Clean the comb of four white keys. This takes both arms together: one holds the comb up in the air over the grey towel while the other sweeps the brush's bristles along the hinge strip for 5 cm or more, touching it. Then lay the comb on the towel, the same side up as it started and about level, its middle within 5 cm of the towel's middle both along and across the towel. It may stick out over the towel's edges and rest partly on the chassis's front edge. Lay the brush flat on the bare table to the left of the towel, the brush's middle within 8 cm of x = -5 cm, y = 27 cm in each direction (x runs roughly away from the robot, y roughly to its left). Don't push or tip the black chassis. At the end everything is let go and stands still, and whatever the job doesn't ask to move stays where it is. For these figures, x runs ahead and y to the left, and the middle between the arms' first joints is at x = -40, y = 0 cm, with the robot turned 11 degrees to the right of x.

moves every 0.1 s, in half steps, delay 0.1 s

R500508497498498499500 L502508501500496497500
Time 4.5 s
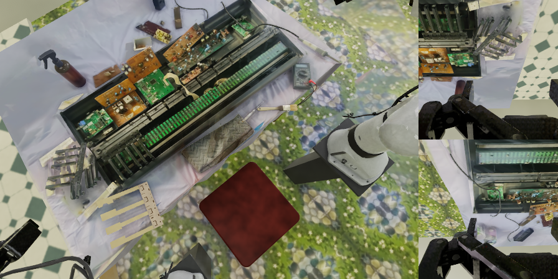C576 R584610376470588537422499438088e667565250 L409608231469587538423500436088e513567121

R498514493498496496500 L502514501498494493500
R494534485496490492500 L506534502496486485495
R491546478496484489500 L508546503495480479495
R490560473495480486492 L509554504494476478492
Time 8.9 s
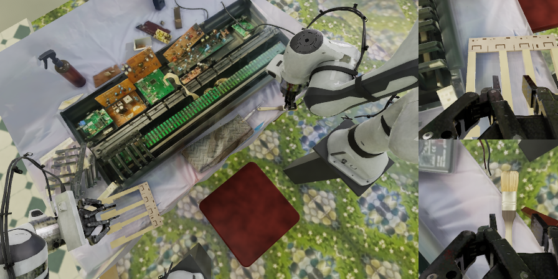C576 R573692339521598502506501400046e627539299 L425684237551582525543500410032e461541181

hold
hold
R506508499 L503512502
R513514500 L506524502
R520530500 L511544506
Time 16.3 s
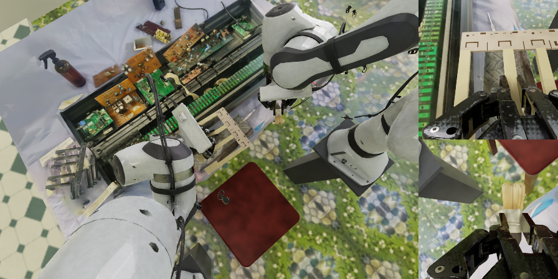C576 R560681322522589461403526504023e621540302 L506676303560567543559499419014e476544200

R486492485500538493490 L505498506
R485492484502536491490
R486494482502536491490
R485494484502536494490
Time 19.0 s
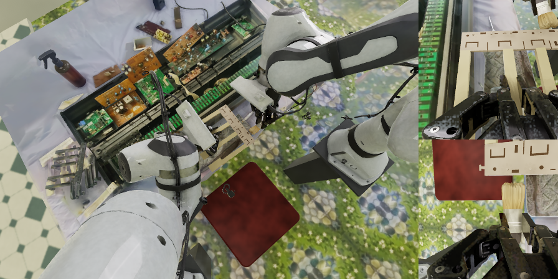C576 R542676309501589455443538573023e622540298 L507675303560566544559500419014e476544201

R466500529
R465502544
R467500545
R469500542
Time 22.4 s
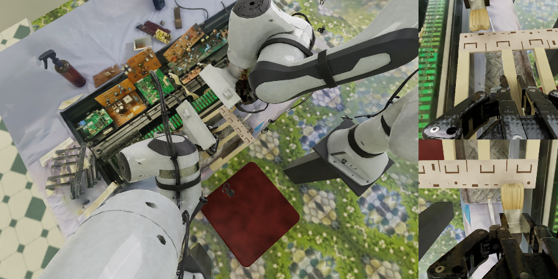C576 R523669328506600497439506579023e616540300 L507675304560566544559500419014e476545201

R498512486520498497490
R510520487508500499490
R525518479
R534510468
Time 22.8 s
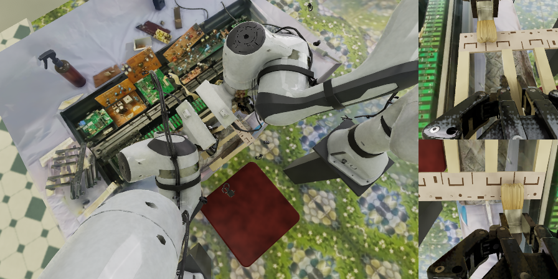C576 R523671324506600506439499579023e617540298 L507676303560567544559500419014e476545201

R542504457
R540504460
R537506463
R535508466
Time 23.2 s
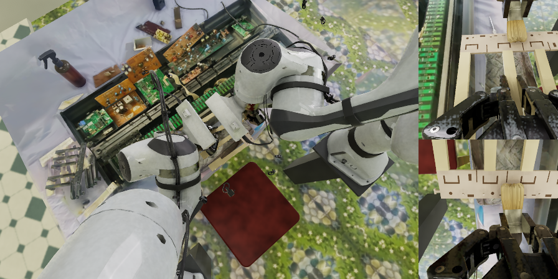C576 R531671315506600506439499579023e623540293 L507675304560567544559500419014e476545201

R525506476
R522504484
R518504486
R520504483
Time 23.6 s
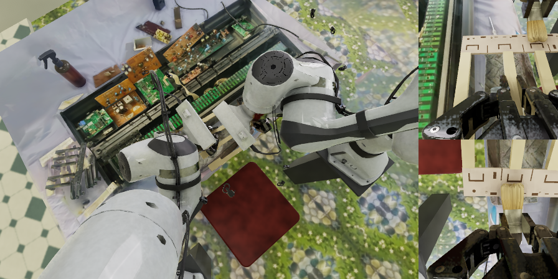C576 R535672310506600506439499579023e627539290 L507675304560567544559500419014e476545201

R518504486
R514504491
R510504497
R509502494
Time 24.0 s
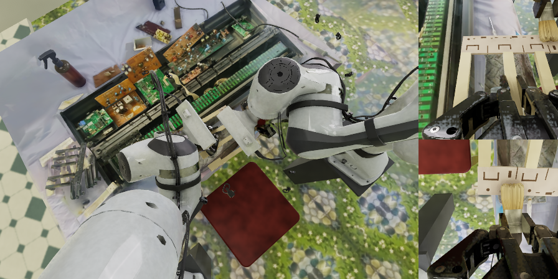C576 R537672307506600506438499579023e630540288 L507675304560567544559500419014e476545201

R512502494
R516504489
R512504494
R506502499
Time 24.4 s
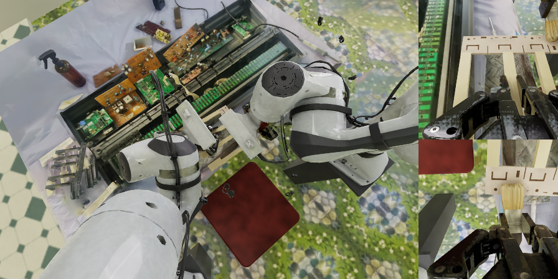C576 R538672305506600506438499579023e631540287 L507675304560567544559500419014e476545201

R502502504
R502502504
R504502505
R504502505
R503502502
hold
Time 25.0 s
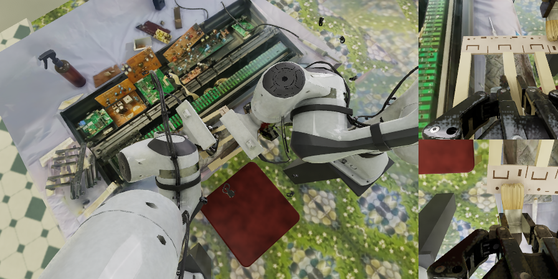C576 R539672305506600506439499579023e631540287 L507675304560567544559500419014e476545201

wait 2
R502500504496500502490 L501510498499500502490
R501498508494500505490 L502518497
R501492518488502516490 L508544496493500502490
R502488521483502522490 L511560496490500503490
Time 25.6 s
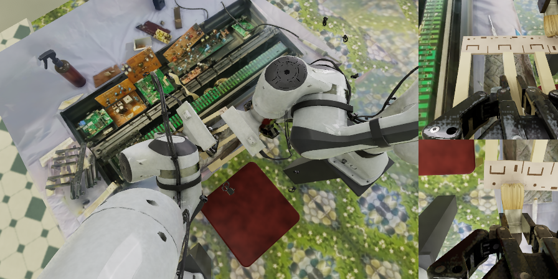C576 R538672307502600501439500579023e633540287 L507679303560567543559498419014e476546203

R504492515488500516490 L509544502492500504490
R502494511490500513490 L506532502495500504490
R495494506490502513490 L506528499496498502490
R500494513489502514490 L506542495493500502490
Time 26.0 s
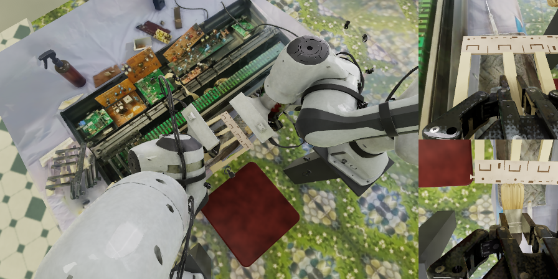C576 R539670311491599492440501580023e639540288 L509687302559570540560495420014e476549210

R503494510492500511490 L504534501
R498494503494500508490 L503522502496500502490
R499496504496502505490 L503518500
R500498503499500504490 L503520500
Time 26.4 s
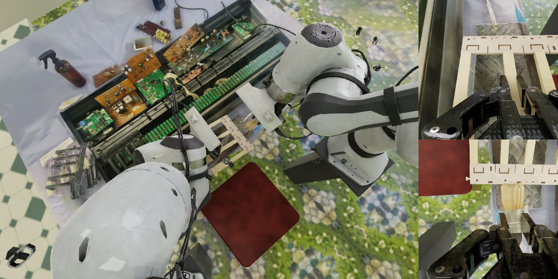C576 R539670312486598488441501581023e641540288 L509692302558572538559494420014e475551214

R499498502499500504490 L503518502
R499496502498500503490 L503518500
R499496502 L503512500
L502512501
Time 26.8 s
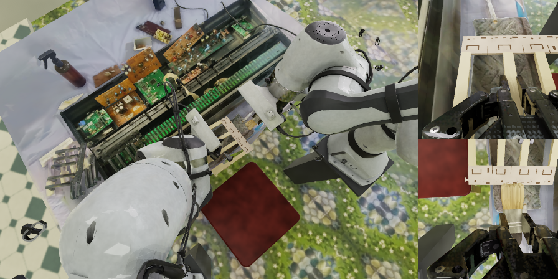C576 R539669313484598487440501580023e642540289 L510695302558572538559494420014e475552216

L500510503
L500510500499500502517
L500506500499500502517
L500502500499500502517
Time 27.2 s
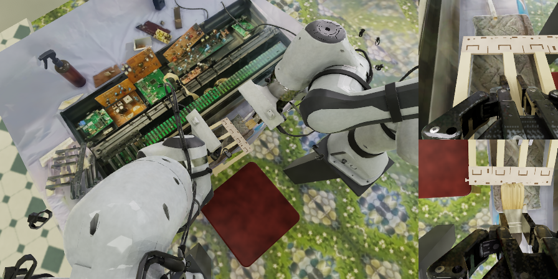C576 R539669313484598487440501580023e642540289 L510696302558572538560494420024e475553217

L500502500499500502507
hold
hold
hold
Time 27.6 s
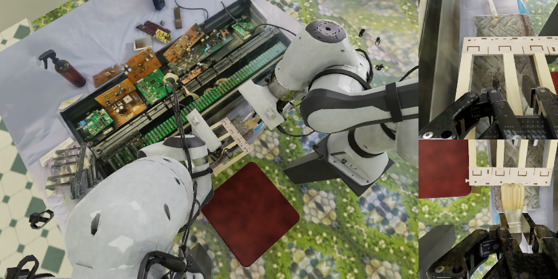C576 R539669313484598487440501580023e642540289 L510697302558573537560494420031e475553217

hold
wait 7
L495488496
L490474493
R492502494 L476452482
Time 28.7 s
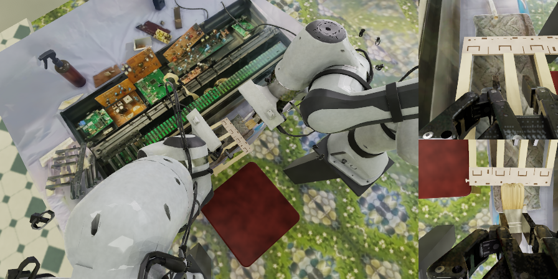C576 R539669313484598487440501580023e642540289 L509695302557573537560494420031e475552214

R486504489499496502490 L467438473
R481504488 L469442472
R465508479500492500490 L465456464
R451508469500488500490 L458470456
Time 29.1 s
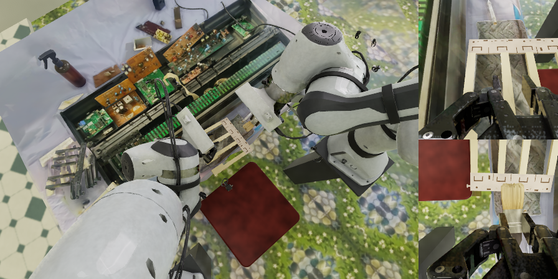C576 R536669310484598486438501578023e638540290 L502684297557573537560494420031e475546203

R443510460500488500490 L449470452
R443512463502488501490 L450470453
R443510463502486501490 L451476451
R439510458500486500490 L453480450
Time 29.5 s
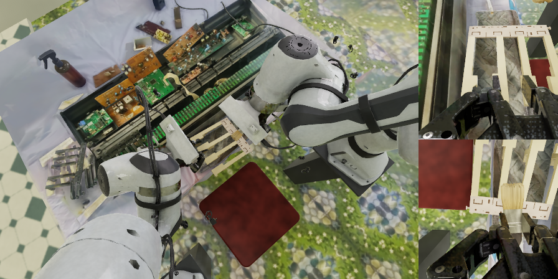C576 R524671301485598485430500571023e628539293 L492679288557573537560494420031e475542193

R456510475500492500490 L465484464
R457508473500490500490 L467482463
R451508466503486500490 L461484459
R436510455500486500490 L448478449
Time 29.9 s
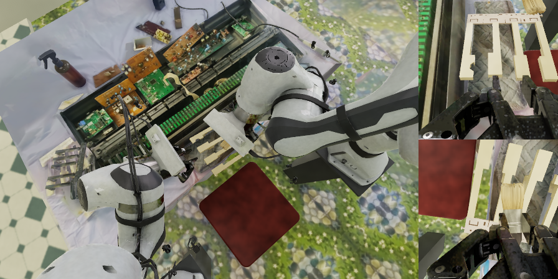C576 R515672294486598484424500565023e618540296 L483676280557573537560494420031e475540185

R454512471498492499490 L464482461
R459510475500490500490 L469484465
R452506467502486501490 L463484460
R437510454500486500490 L448478449
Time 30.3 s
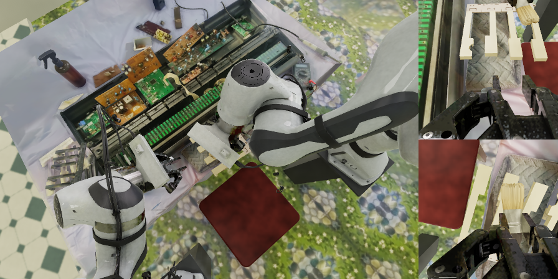C576 R505673287487598483419500558023e609542298 L475673273557573537560494420031e475539178

R454512471500490497490 L464482461
R456508475501490498490 L469486465
R452506464500488500490 L463484460
R440510453500486500490 L449478447
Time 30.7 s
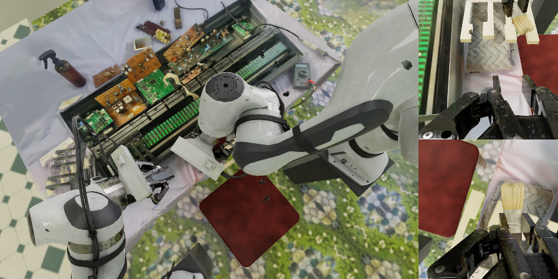C576 R495675280489598482414500551023e599546300 L466670265557573537560494420031e477539171

R457512471498490499490 L467480461
R459510475500494500490 L471486466
R453512465500492500490 L461484461
R441520452500492500490 L448478449
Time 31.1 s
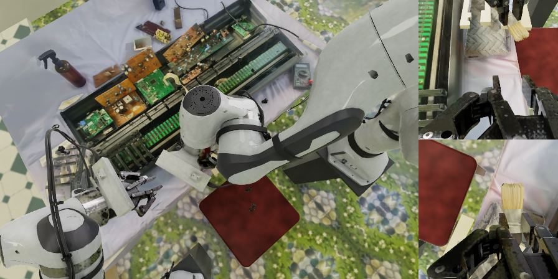C576 R486677273490598481411500545023e590550301 L457667257557573537560494420031e478539165

R455518469 L467480463
R461516476500498500490 L472486467
R459518465 L463484463
R447530451 L448476449
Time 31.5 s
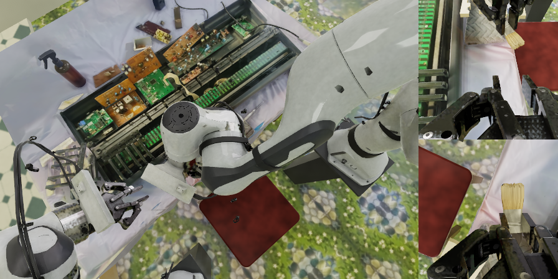C576 R477680266491598480410500543023e582556300 L449664249557573537560494420031e479540162

R461526469 L467480463
R462520474 L471486466
R458518466 L463486463
R445530449 L448478449
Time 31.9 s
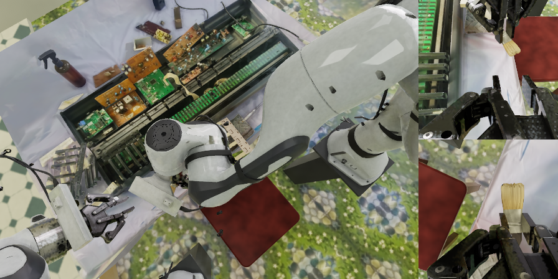C576 R468685258491598480410500543023e574563298 L440661242557573537560494420031e480540160

R461528466 L466482465
R462520474 L469486467
R458518469 L461486461
R446530452 L448480449
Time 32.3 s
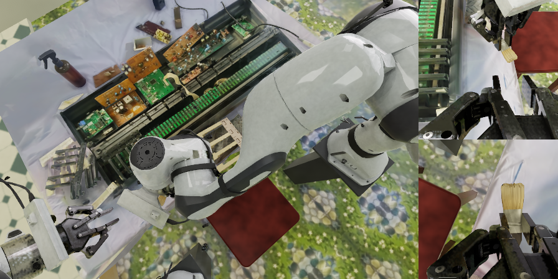C576 R460689251491598480410501543023e567571294 L431657234557573537560494420031e479540160

R462530467 L468484466
R470526480 L471488471
R473526483 L463486463
R465538469 L448478446
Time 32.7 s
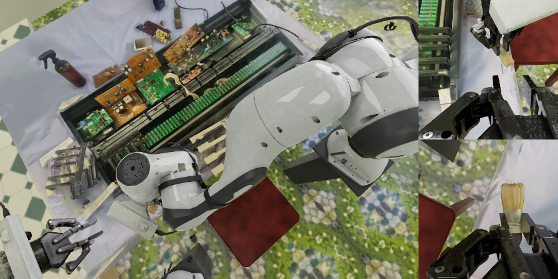C576 R453695245491598480410501543023e561580290 L423655226557573537560494420031e477540160

R473534475 L467482463
R484522491 L476488475
R493514500 L477490478
R494520498 L470486470
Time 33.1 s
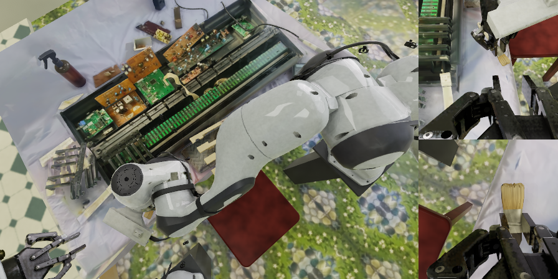C576 R450700242491598480410501543023e558587288 L415652219557573537560494420031e475540162

R492522494 L478488476
R492516497 L486492482
R494512498 L488494486
R496508499 L494494491
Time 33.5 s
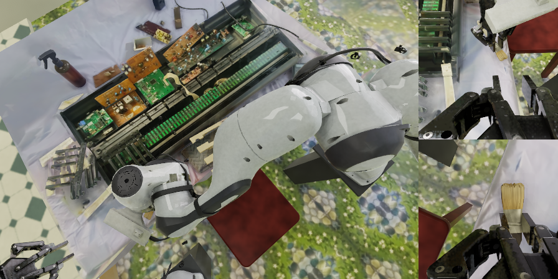C576 R449703241492598480410501543023e557589287 L411650215557573537560494420031e473539163

R496508499 L498496493
R497506500 L496496492
R498508499 L491496488
R498508499 L491494488
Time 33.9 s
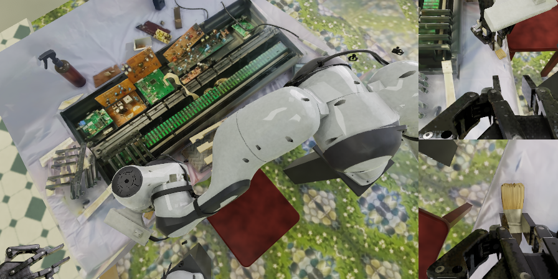C576 R449704241492598480410501543023e557590287 L409649214557573537560494420031e472539163

R497508500 L494496491
R497506500 L499496494
R497504500 L502498497
R498502499 L504498498
